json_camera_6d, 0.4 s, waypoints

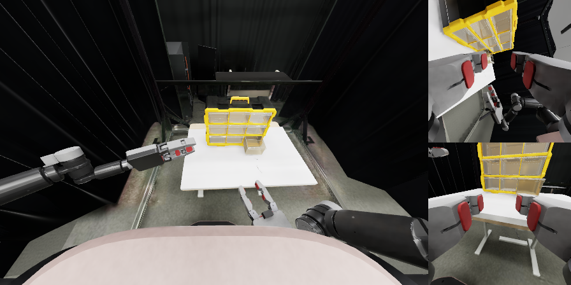R 185 231 639, -29 -66 70, 96 -22 20, 80. L -104 13 591, 89 -27 36, 21 -45 -87, 61. Base. Camera 681, 0 -66 -75
{"right": {"position": [0.185, 0.231, 0.639], "rotation": [-0.021, -0.723, -0.690, 0.955, -0.218, 0.199], "gripper": 0.080}, "left": {"position": [-0.104, 0.013, 0.591], "rotation": [-0.397, -0.851, 0.344, 0.211, -0.449, -0.868], "gripper": 0.061}, "base": [0.000, 0.000, 0.000]}

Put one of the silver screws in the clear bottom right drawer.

{"right": {"position": [0.185, 0.231, 0.639], "rotation": [-0.021, -0.725, -0.689, 0.955, -0.218, 0.200], "gripper": 0.080}, "left": {"position": [-0.104, 0.013, 0.591], "rotation": [-0.397, -0.851, 0.344, 0.211, -0.450, -0.868], "gripper": 0.060}, "base": [0.014, -0.014, 0.000]}
